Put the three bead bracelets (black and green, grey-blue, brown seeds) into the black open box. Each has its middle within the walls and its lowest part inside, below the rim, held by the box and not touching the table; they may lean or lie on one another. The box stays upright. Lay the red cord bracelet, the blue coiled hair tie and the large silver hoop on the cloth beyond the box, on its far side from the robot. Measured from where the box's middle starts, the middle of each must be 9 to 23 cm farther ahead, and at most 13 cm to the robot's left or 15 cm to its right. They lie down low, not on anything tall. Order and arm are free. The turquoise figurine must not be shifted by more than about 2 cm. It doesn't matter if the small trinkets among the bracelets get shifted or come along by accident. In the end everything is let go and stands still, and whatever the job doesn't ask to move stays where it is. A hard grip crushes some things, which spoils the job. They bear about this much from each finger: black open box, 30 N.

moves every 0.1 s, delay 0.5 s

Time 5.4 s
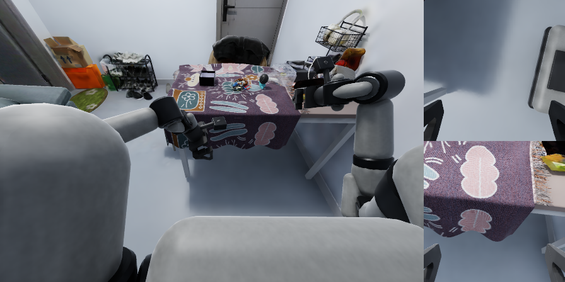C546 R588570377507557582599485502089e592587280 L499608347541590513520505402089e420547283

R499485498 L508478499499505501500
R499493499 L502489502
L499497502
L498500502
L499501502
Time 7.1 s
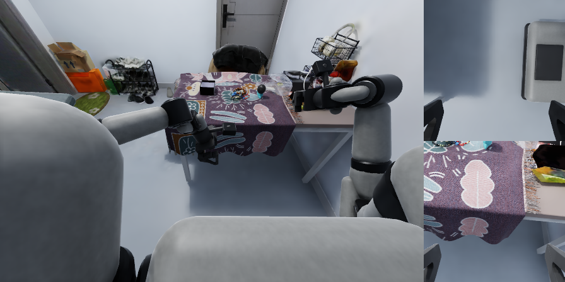C546 R587574375507557582599484502089e591591277 L505612341540591501503500400089e423547284

B519495500
B519494500
B519495500
B519494500
B519495500
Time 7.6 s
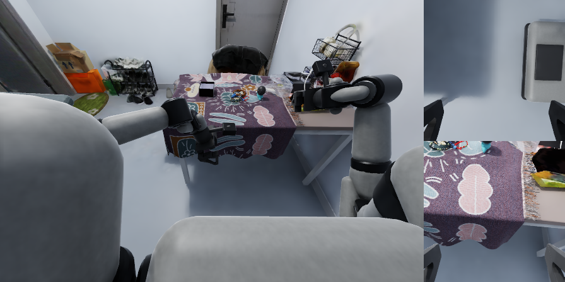C546 R587575375507557582599484503089e592592277 L505613341540591501504500400089e423548283

B519494500
B519495500
B519494500
B519495500
B519494500
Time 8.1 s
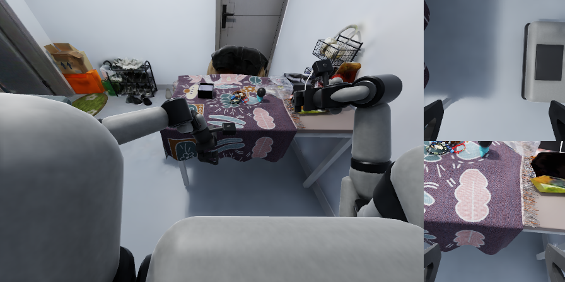C546 R587574373508557582599484502089e591591275 L505612340540591501503500400089e423547283

B519495500
B519494500
B519495500
B519494500
B519494500
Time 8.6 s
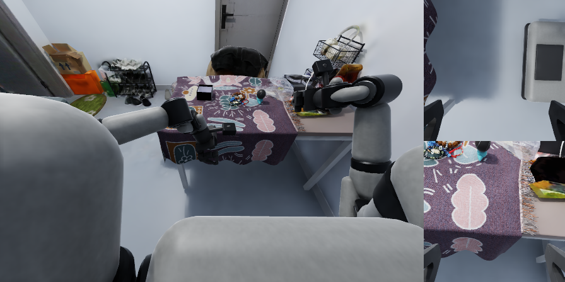C546 R586574375507557582599484503089e591591277 L504612341540591501504500400089e423547284

B519494500
B519495500
B519495500
B519495500
B519495500
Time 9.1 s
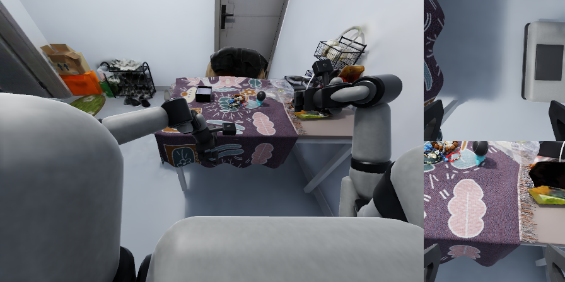C546 R583575375507557582599484502089e586592277 L501613341540591501503500400089e418548284

B519494500
B519494500
B519494500
B519495500
B519495500
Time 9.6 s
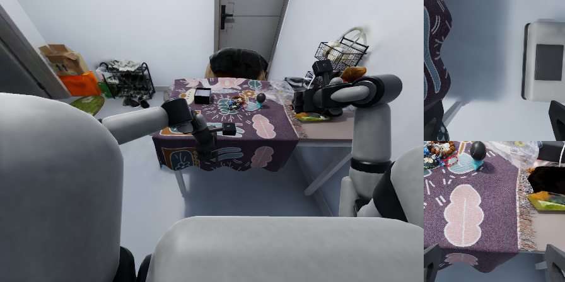C546 R586575374507557582599484502089e590592276 L504612340540591501503500400089e421548284

B519495500
B519494500
B519494500
B519494500
B519495500
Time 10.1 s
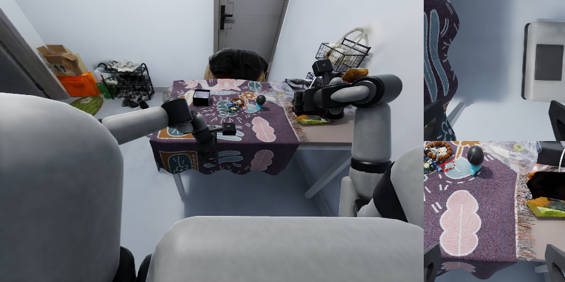C546 R587574374507557582599484502089e592591276 L505611339540591501503500400089e423547283

B519495500
B519495500
B519494500
B519494500
B519494500
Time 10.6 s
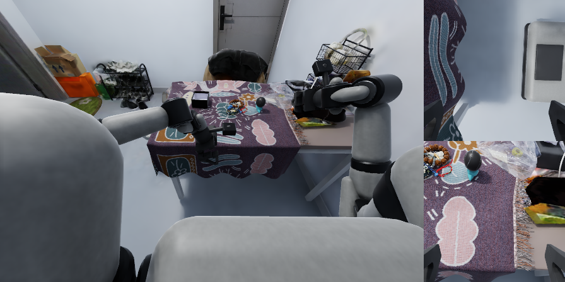C546 R587573375508557582599484502089e591590277 L505610341540591501503500400089e423546285

B519495500
B519495500
B519495500
B519495500
B519494500
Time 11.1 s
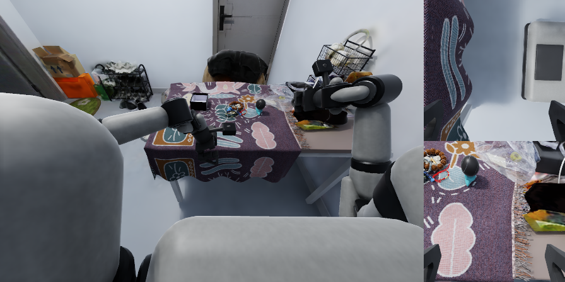C546 R588573376508557582599484502089e592590278 L506610342540591501503500400089e424546286

B519494500
B519494500
B519494500
B519495500
B519495500
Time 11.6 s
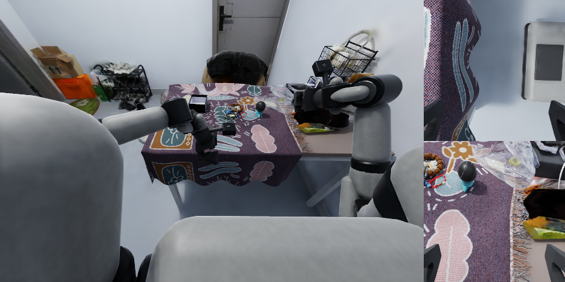C546 R581573373507557582599484502089e585590276 L499611340540591501503500400089e417546283

B519495500
B519495500
B519494500
B519494500
B519494500
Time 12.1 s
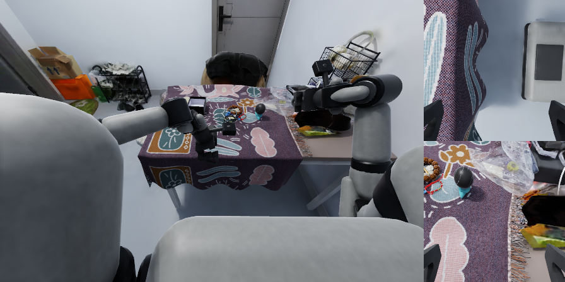C546 R586575374508557582599484501089e589592276 L504613340540591501502500400089e421548284

B519494500
B519495500
B519495500
B519495500
B519495500
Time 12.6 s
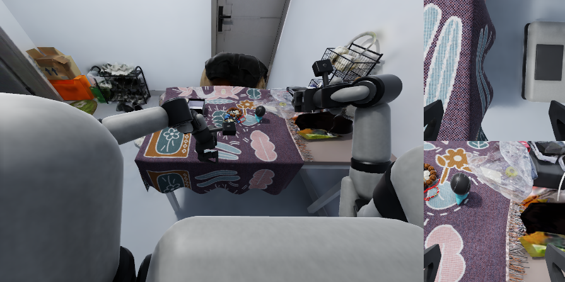C546 R591570372507557582599484502089e595586275 L509607338540591501503500400089e427543282

B519494500
B519494500
B519494500
B519494500
B519495500
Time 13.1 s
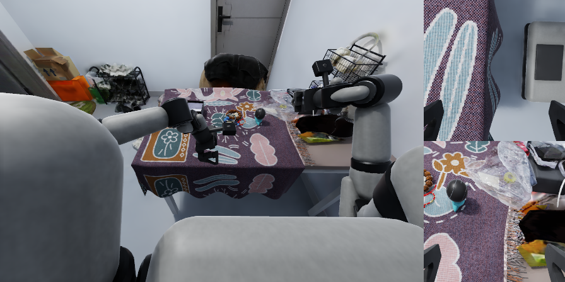C546 R587575373508557582599484502089e591592275 L505613339540591501503500400089e422548283

B519495500
B519495500
B519495500
B519494500
B519494500
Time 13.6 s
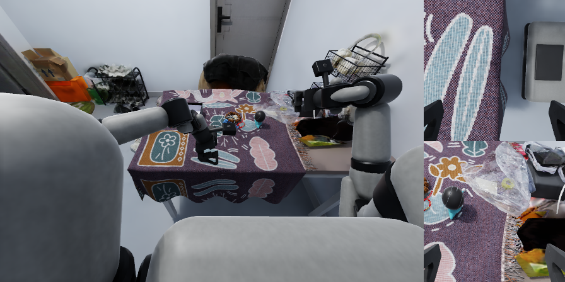C546 R587572375508557582599484502089e591589277 L505610341540591501503500400089e423545285

B519494500
B520494500
B520495500
B519495500
B519495500
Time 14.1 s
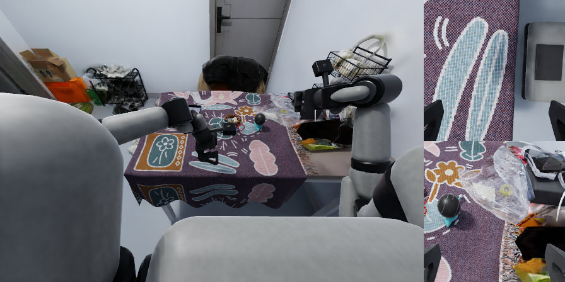C546 R585573375508557582599484501089e588590278 L502610342540591501502500400089e420546286

B519495500
B519494500
B519494500
B519494500
B519494500
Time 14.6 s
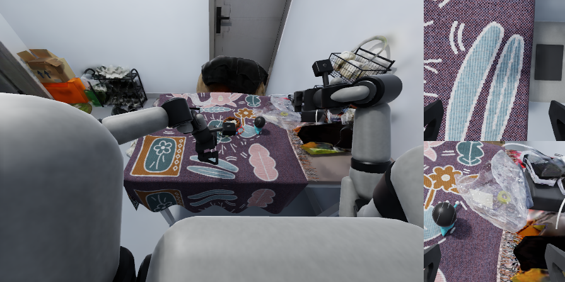C546 R584579376508557582599484501089e588596278 L502616342540591501503500400089e420552286

B519495500
B519495500
B519495500
B519495500
B519494500
